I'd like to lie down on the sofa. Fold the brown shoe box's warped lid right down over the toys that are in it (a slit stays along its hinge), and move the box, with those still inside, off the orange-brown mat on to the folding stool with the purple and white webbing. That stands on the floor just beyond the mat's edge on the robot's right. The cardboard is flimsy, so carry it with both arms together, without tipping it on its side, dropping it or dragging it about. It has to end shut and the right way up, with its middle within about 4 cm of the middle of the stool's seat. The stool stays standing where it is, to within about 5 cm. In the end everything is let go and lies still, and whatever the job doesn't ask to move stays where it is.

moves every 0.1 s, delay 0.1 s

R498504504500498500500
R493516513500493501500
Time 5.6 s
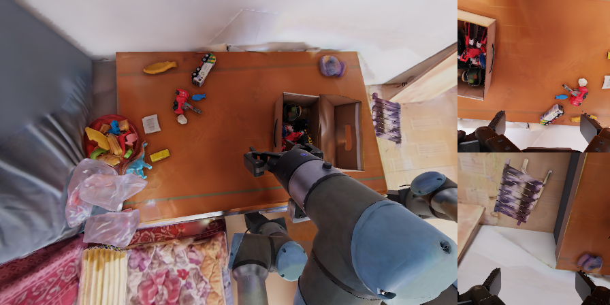C580 R758604312491588546402501479087 L539604267490588546402498482088

R485534526501486502500
R474553536502479504500
R461568540503473505500
R447581536503469506500
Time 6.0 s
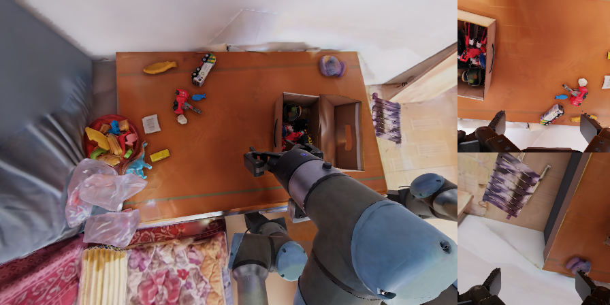C580 R749621323477587544410499457087 L539604267490588546402498482088

R435589526504466506500
R425593512505465507500
R419592496507465508500
R417587479507467508500
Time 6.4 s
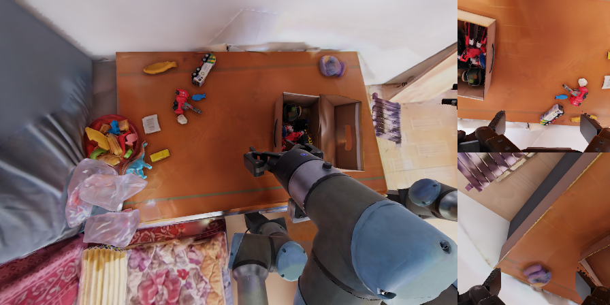C580 R727649330456582536433496426087 L539604267490588546402498482088

R421576466507469508500
R430563458506473508500
R442549456505477507500
R457535462504484506500
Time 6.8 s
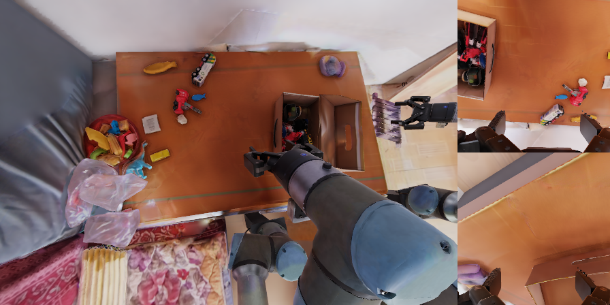C580 R698678316435573521468498405087 L539604267490588546402498482088

R473520474503490504500
R488509488501496502500
R497502497
hold
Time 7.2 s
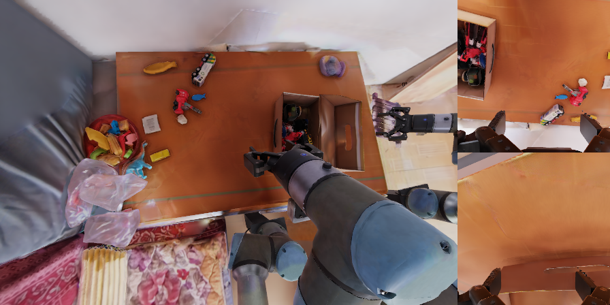C580 R691683309431571516476500403087 L539604267490588546402498482088

hold
hold
hold
R496504502500500500460 L505500500500503501460
R492508504500500500460 L510500500500505502460
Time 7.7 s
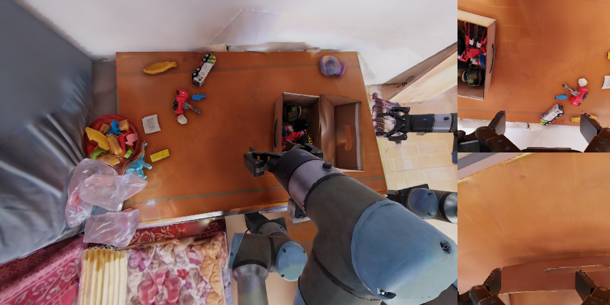C580 R691683309431571516476500403087 L540604267490588546402498482087

R489511505500500500460 L513501499500507502460
R489512505500500500460 L513501499500507502460
R489512505500500500460 L513501499500507502460
R489511505500500500460 L514501500500507502460
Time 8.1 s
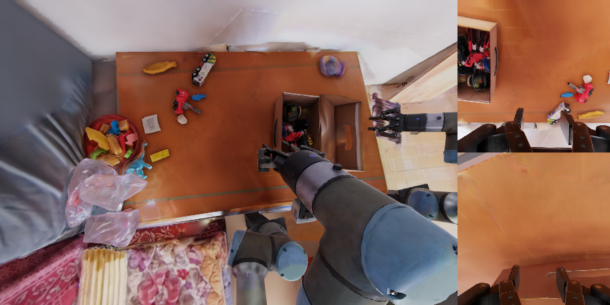C580 R687687311431571516476500403040 L544604267492588547401496490040

R489509505500500500466 L512501500500506502468
R487508505500500500483 L511501500500506502484
R486508505500500500492 L510501500500506502493
R486508505 L510501500500506502500
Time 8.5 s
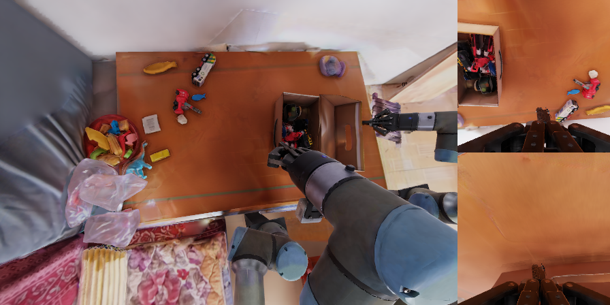C580 R683691313431571516476500403000 L548605267493588548400493498000

R487507504 L509501500500505502500
R487506504 L509501500500505502500
R486505504 L508502500500505501500
R485505504 L508502500500505501500
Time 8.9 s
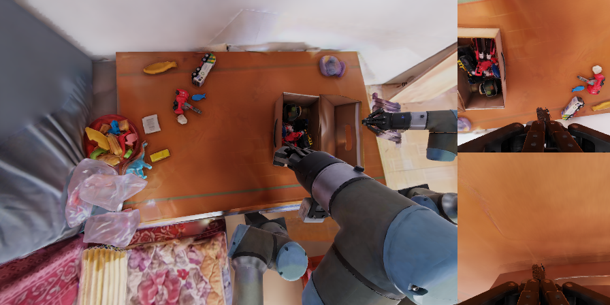C580 R678693315431571516476500403000 L552605267494587548401491505000

R484505504 L509501500500505501500
R488504503 L507501500500503501500
R494500502 L508502500500505502500
R499496501 L510503500500506502500
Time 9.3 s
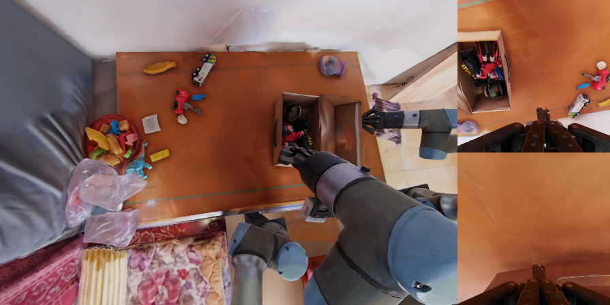C580 R673695316431571516476500403000 L555606267496587548401490510000

R500490500 L512502501500508503500
R501486500 L510502501500506502500
R502483500 L509502501500506502500
R503483500501501500500 L509503501500506502500
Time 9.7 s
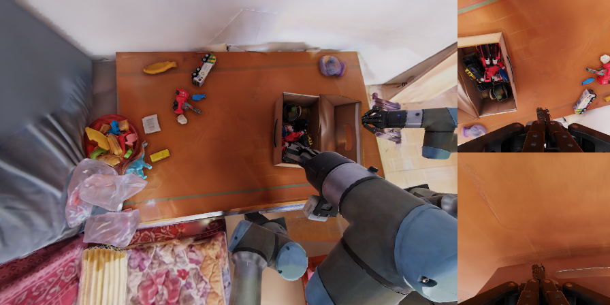C580 R674691316431571516476499403000 L559607268498587549403487519000

R502482501 L510503501500506502500
R502483500 L510503501500506502500
R502484500 L509502501500506502500
R502483500500501500500 L509502502501506502500
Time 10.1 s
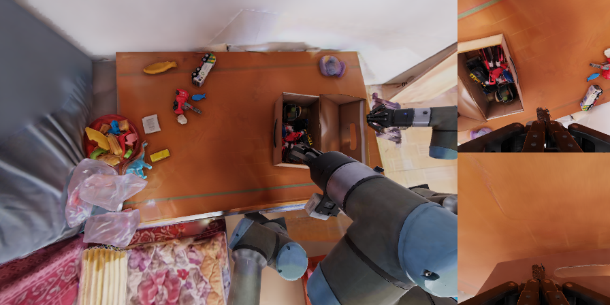C580 R674685316432571517476500403000 L562608268499587549405485526000

R501483501 L509503502501506502500
R500482501 L510504502500507502500
R500483501 L510504502500507502500
R499482500500501500500 L511503502500507502500
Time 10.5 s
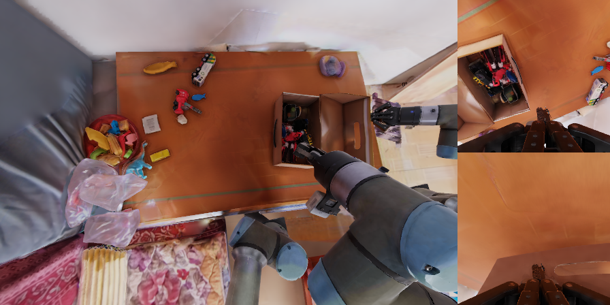C580 R675679316432571518475500403000 L565609268501587549407482533000

R499483500 L511504502500507502500
R499488500 L506502501500505501500
R499489500 L506503502500505501500
R497487500500501500500 L507503502500505502500
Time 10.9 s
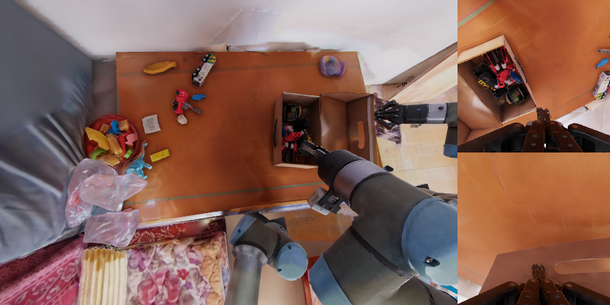C580 R674674316432571518474500403000 L568610269503587549410480540000

R496483500 L509505503500507502500
R496483500 L509505503500507502500
R497483500 L509505503500507502500
R496483500501501500500 L509504503500506503500
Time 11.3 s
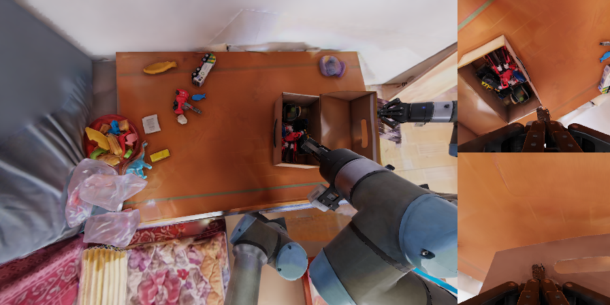C580 R673669316432571519473499404000 L571611270505587549414478547000

R497489500 L506503502500504502500
R496489500 L505503502500504501500
R495488501 L506504503500505501500
R494483500 L508505503500507502500
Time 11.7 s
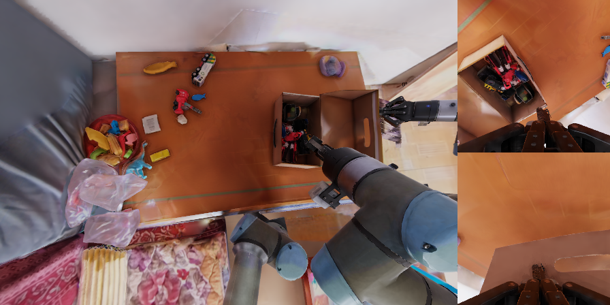C580 R672665316432571520472500404000 L573612271505587549418476552000

R494484500500501500500 L508506503500507502500
R494484500 L508506503500507502500
R493484500 L508506504500507502500
R495489500 L505503503500505502500
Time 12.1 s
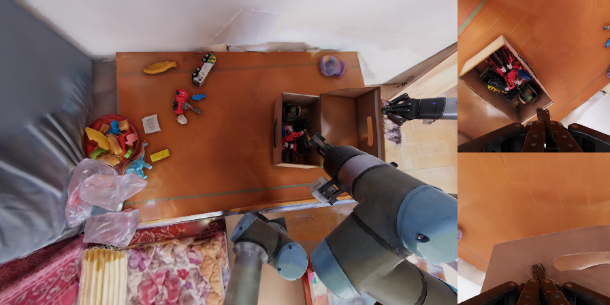C580 R670659316433571520471500404000 L576614272507587548423474558000

R494489500 L505503502500505502500
R493489500500501500500 L505504503500505502500
R491485500 L507506504500507502500
R491486500 L507506504500507502500
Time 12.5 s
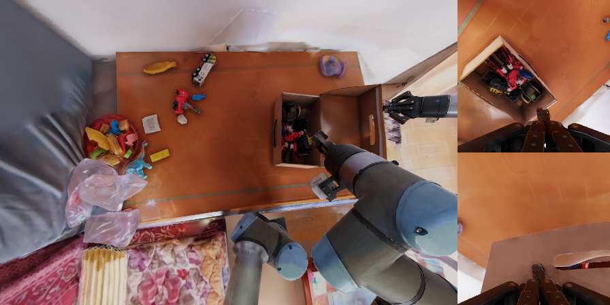C580 R667654316433571521470500404000 L578616273509588548429472564000

R491486500 L507506504500507502500
R491486500500501500500 L507505504500507502500
R494490500 L505504503500504501500
R494490500 L503504502500504501500
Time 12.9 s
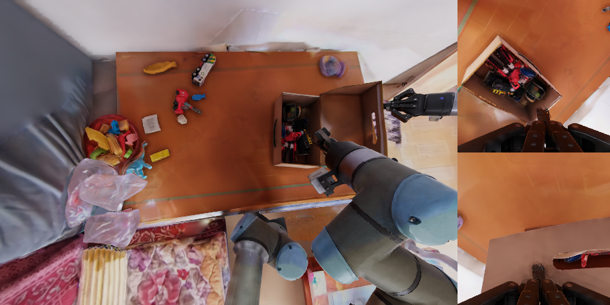C580 R665650316433571521470500405000 L580617274510588547434471569000

R492490500 L503505503500505502500
R489487501 L505506504500507502500
R488487501500501501500 L506506505500507502500
R489488501 L506506504500507502500
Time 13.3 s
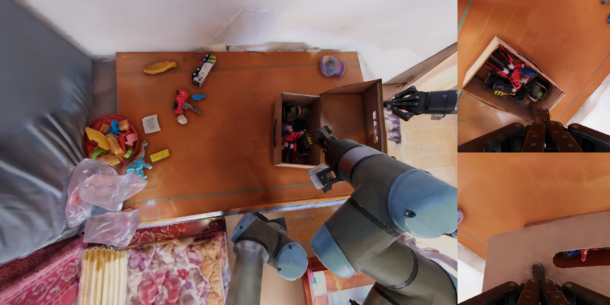C580 R662646317433571522470500405000 L582619275512588546440469573000

R489487500 L505506504500507502500
R493492500 L503504503499504501500
R492493500 L503504504499504501500
R490493500500501500500 L503504504500505502500
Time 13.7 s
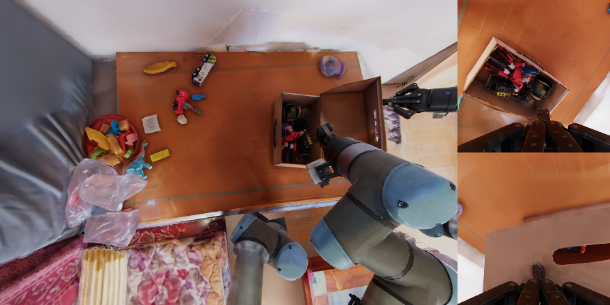C580 R658642317433570522469500405000 L583621277513589545446469578000

R486489501 L504505505501507502500
R486490501 L504507505500507502500
R487490501 L504507505500507502500
R487490500500501500500 L504507505500507503500
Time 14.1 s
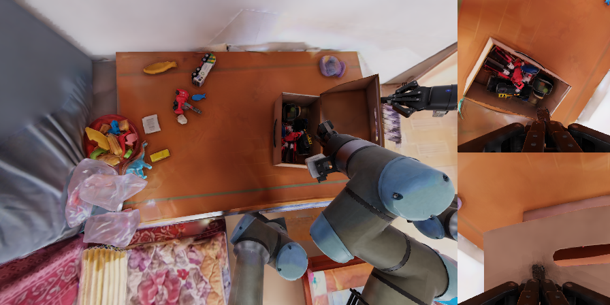C580 R654639317433570523468500405000 L585623278515589544453467582000

R492493500 L502504503500504502500
R491494500 L502504503500504501500
R489494501 L502504504500505501500
R485492501 L503506506500507502500
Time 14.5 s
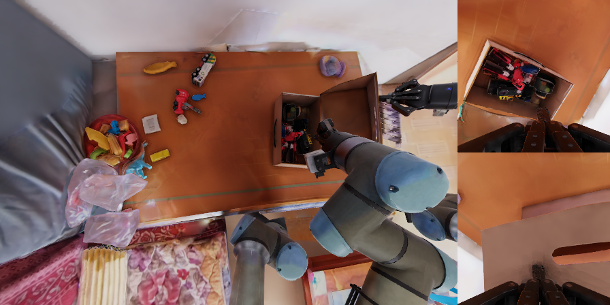C580 R650636317433570523467500406000 L586624280516589543460466585000

R485492501500501500500 L502507506500507502500
R485492501 L502506506500507502500
R485492501 L502506505500507502500
R491495501 L502504503500505502500
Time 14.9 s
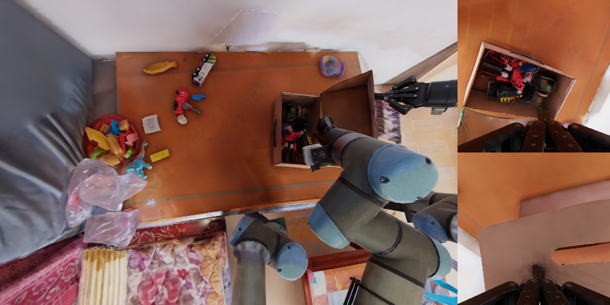C580 R645633318433570524466500406000 L586627282517589542467465588000

R490496500 L502503504500504501500
R488496500500501500500 L501504506500503501500
R484494501 L501506508500504501500
R484495501 L501505508500504501500
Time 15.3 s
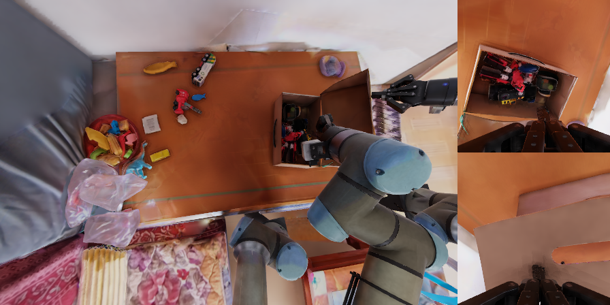C580 R640631318433570525465500406000 L587629284517590541473465590000

R484495501 L501506507500505501500
R484495501500501500500 L501507507500505501500
R488496501 L501504505501504501500
R489497501 L501507508
